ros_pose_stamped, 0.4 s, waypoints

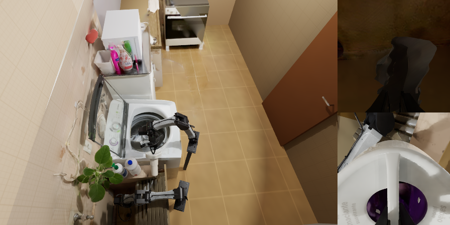R 295 8 629, -28 78 -56, 46 -41 -79, 7. L 458 378 111, 5 2 -100, 29 -96 0, 13. Camera 59 395 1939, 14 -50 -85, -96 -27 0
right_pose: {position: {x: 0.2953, y: 0.0084, z: 0.6291}, orientation: {x: -0.838, y: -0.281, z: 0.008, w: 0.467}}
right_gripper: {position: 0.0072}
left_pose: {position: {x: 0.4581, y: 0.3783, z: 0.1110}, orientation: {x: -0.989, y: -0.145, z: -0.028, w: 0.005}}
left_gripper: {position: 0.0128}

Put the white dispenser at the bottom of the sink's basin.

right_pose: {position: {x: 0.2941, y: 0.0118, z: 0.6402}, orientation: {x: -0.828, y: -0.282, z: -0.001, w: 0.484}}
right_gripper: {position: 0.0000}
left_pose: {position: {x: 0.4436, y: 0.3671, z: 0.0980}, orientation: {x: -0.989, y: -0.149, z: -0.007, w: 0.000}}
left_gripper: {position: 0.0000}
